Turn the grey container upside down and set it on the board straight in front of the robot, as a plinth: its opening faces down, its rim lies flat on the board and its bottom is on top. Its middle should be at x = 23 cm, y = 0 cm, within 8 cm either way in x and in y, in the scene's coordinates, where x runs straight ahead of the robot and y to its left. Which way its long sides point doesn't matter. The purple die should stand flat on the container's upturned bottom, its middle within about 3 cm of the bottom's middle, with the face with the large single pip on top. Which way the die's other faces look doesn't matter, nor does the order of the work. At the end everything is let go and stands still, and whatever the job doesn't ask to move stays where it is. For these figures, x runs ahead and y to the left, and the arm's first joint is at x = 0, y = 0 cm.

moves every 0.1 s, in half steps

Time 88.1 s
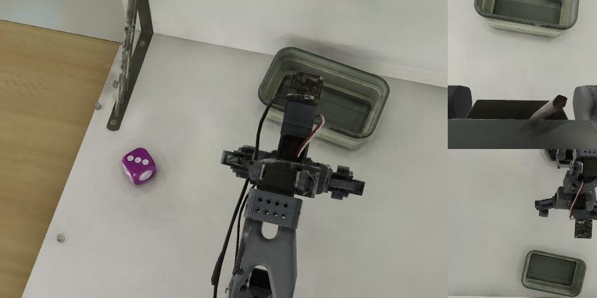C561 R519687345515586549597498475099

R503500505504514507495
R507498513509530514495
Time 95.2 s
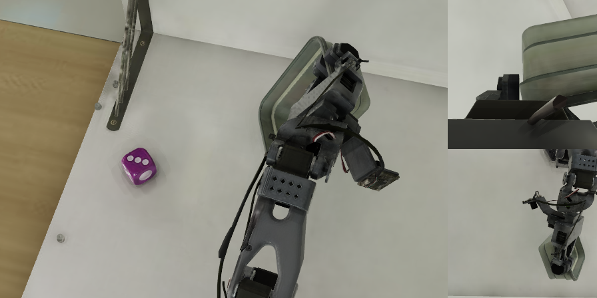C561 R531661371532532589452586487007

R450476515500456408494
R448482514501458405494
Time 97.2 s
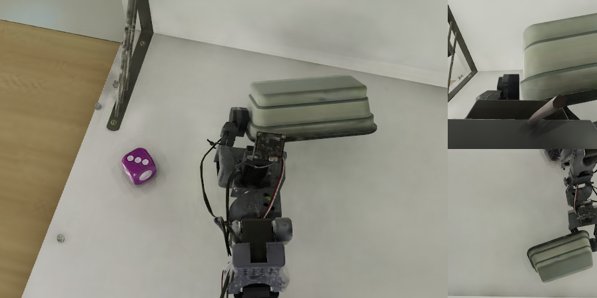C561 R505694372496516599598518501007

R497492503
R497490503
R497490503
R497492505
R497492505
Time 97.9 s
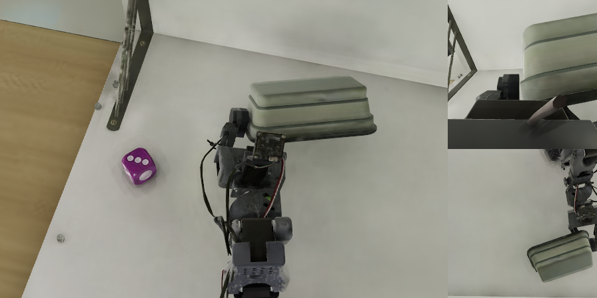C561 R505695372497517599598518500007

R497488505506500501494
R497502505
R497516507505500503493
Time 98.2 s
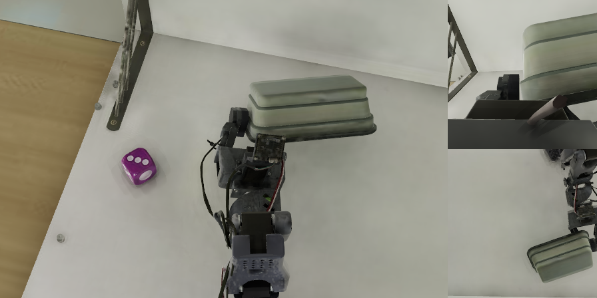C561 R505695372496515599598518501007

R498526509
R497528507
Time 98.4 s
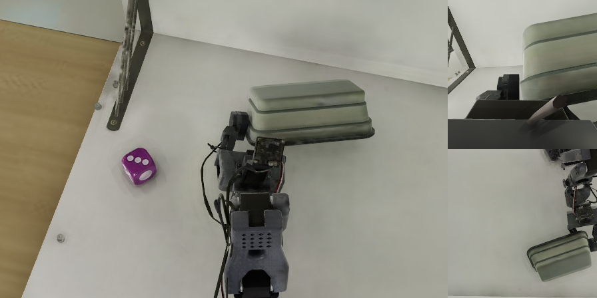C561 R505699372496516599598518501007

R497514505502498502516
R497504505502498502516
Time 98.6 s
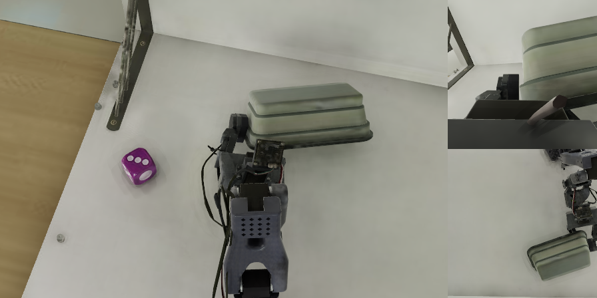C561 R505700373496515599598518501011

R497494505505498503521
R496496501502498502516
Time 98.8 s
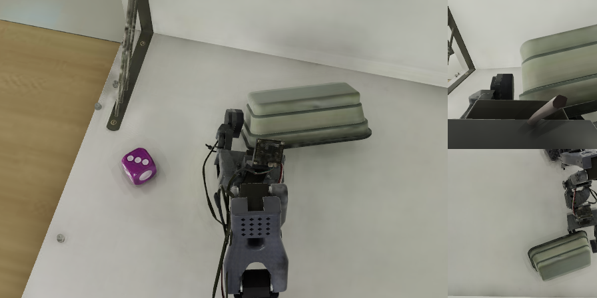C561 R505699373496513599598518501022

R497504495493498497510
R498510490487498495505
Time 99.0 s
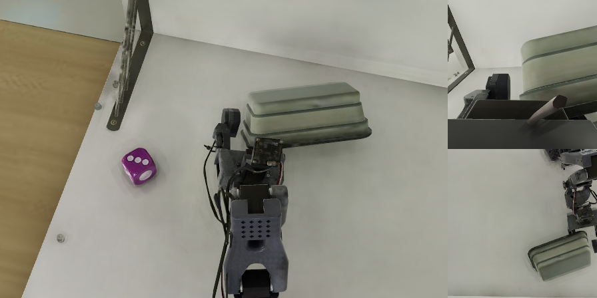C561 R505699373496515599599517501028

R498518480471498488500
R499526469455494481500
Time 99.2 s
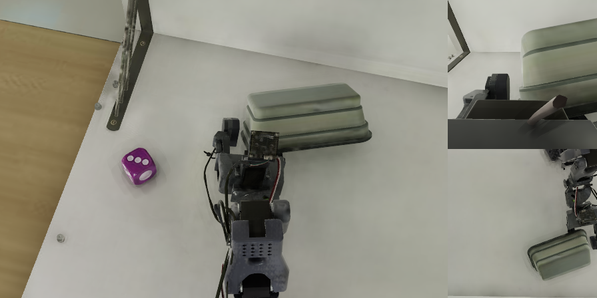C561 R505703370497532595599510500029

R498518464451494482500
R498512466452492486500
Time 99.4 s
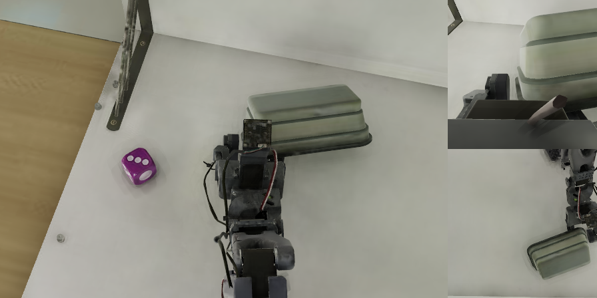C561 R506707365498552585600504501029

R498510466451494491500
R496508466450498495500
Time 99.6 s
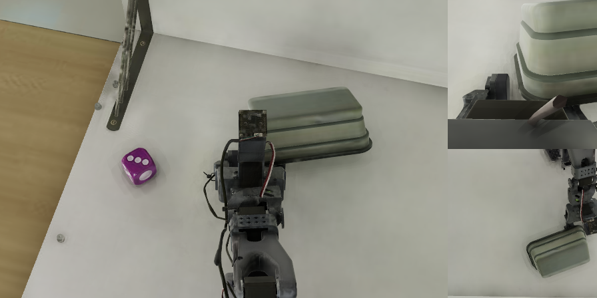C561 R506710360499570572600500502029

R497504470448500497500
R499508467444500496500
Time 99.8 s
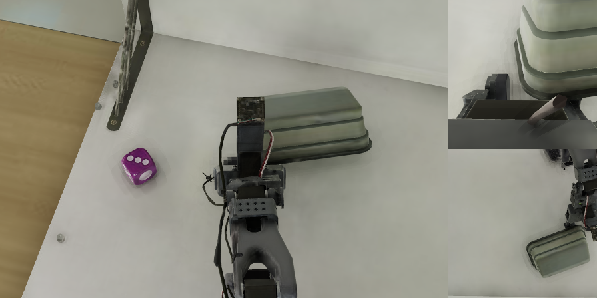C561 R506710356499582557600500502029

R499506469444500496500
R498510466440502497500
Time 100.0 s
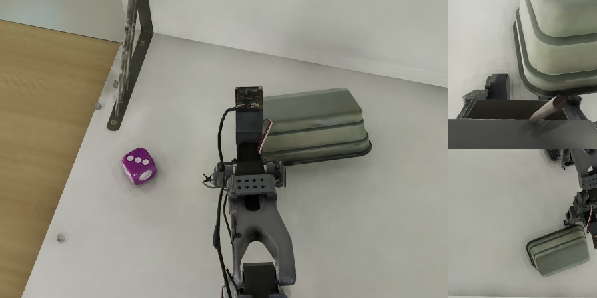C561 R506711352501593538600499502029

R498508466448502497500
R498506466456502497500
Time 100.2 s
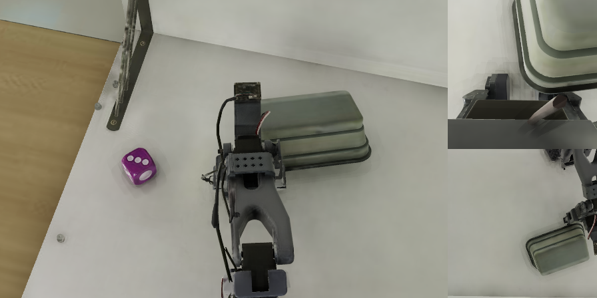C561 R506711348502598520600498502029

R500504463471502498500
R500504465482500500500
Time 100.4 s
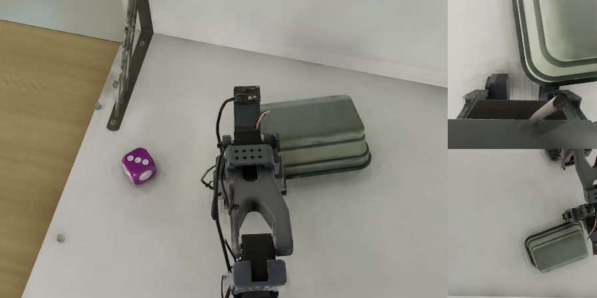C561 R506712345502599511600498502029

R500504471487500499500
R498502482494500499500
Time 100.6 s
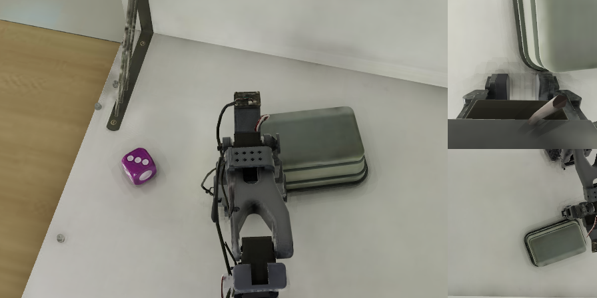C561 R506712343502600508600498502029

R498500492
R497502497
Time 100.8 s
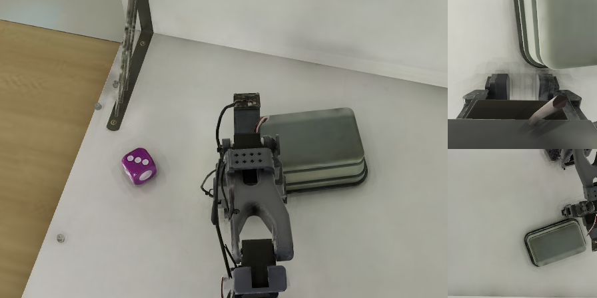C561 R506712342502600507600498502029

hold
hold
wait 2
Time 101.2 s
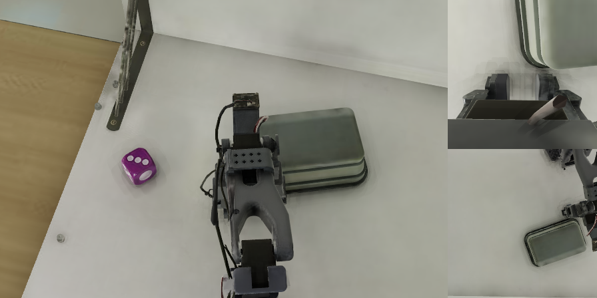C561 R506712342502600507600498503029

hold
hold
R500490500504516501500
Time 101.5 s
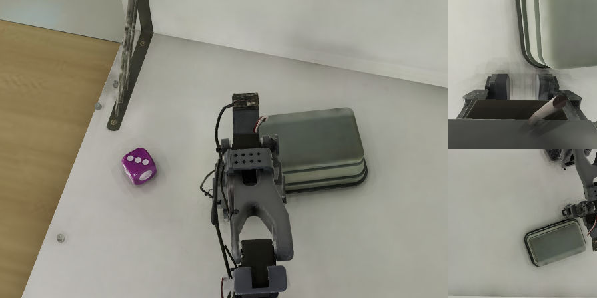C561 R506711342502600507600498501029

R500478500509530502500
R495464505516556507500
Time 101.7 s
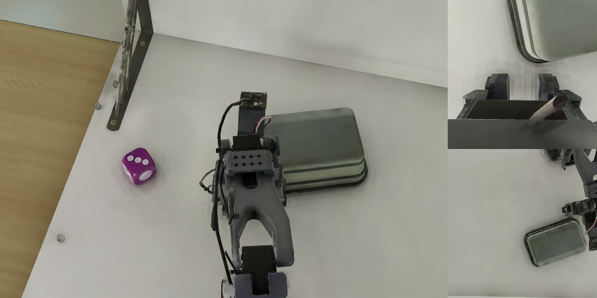C561 R506709341502600509599499485029

R489456513523578513500
R476464522524584517514
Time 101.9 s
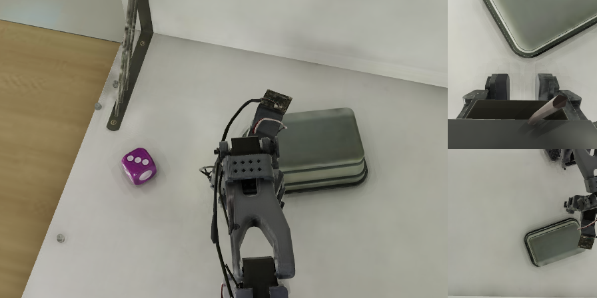C561 R504706343501599516589506455030

R465474528522586524514
R457484526518584527522
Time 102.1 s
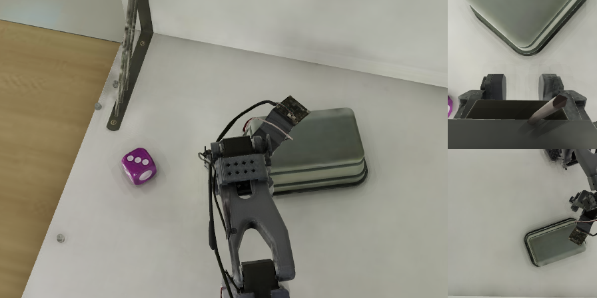C561 R501704345499598521568516428039

R453486527517582531517
R451488527516582535517
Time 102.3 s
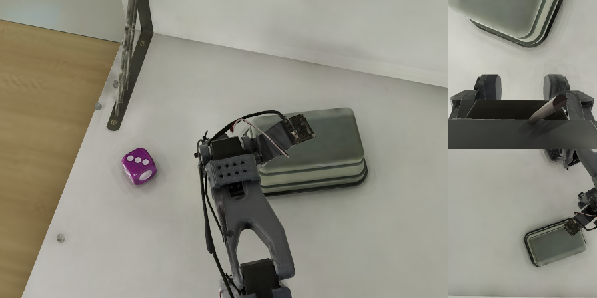C561 R496703347496596527538527412050

R452488523513582540511
R453492517512582543507
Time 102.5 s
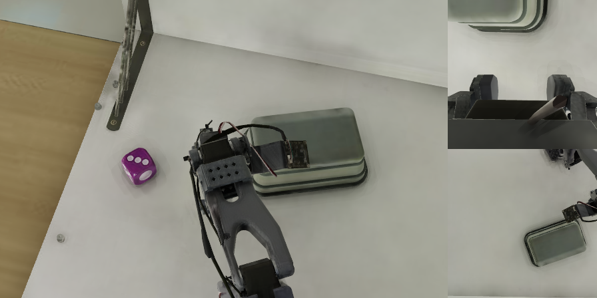C561 R491701350492594534503535406056

R454494514509580547500
R455496510505578550500
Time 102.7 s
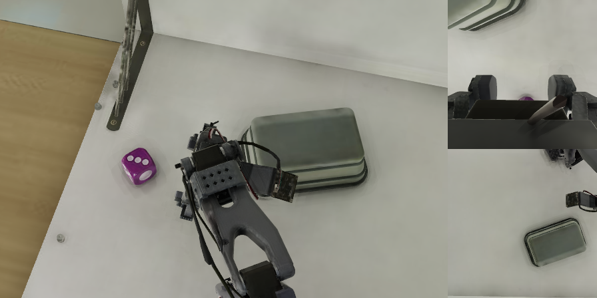C561 R487701352487591540467534412058

R455496508502576555500
R454496506498572556500
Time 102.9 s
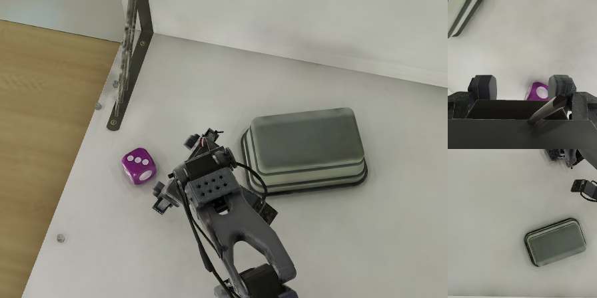C561 R482701352481587545437524427058

R456496504494568557500
R468496503497546542500
